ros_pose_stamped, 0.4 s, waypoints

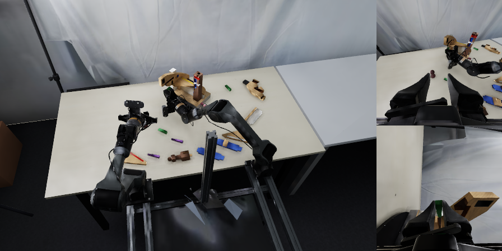R 514 91 111, 91 42 2, -4 5 100, 15. L 245 226 264, 84 -22 -50, -27 -96 -2, 37. Camera -560 166 1146, 62 -12 -78, -18 -98 0
right_pose: {position: {x: 0.5137, y: 0.0911, z: 0.1110}, orientation: {x: 0.357, y: 0.604, z: 0.588, w: 0.403}}
right_gripper: {position: 0.0150}
left_pose: {position: {x: 0.2452, y: 0.2261, z: 0.2640}, orientation: {x: 0.858, y: -0.123, z: 0.495, w: 0.057}}
left_gripper: {position: 0.0369}

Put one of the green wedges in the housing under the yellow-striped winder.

right_pose: {position: {x: 0.5159, y: 0.0847, z: 0.1095}, orientation: {x: 0.358, y: 0.601, z: 0.591, w: 0.401}}
right_gripper: {position: 0.0000}
left_pose: {position: {x: 0.2444, y: 0.2266, z: 0.2588}, orientation: {x: 0.864, y: -0.120, z: 0.486, w: 0.057}}
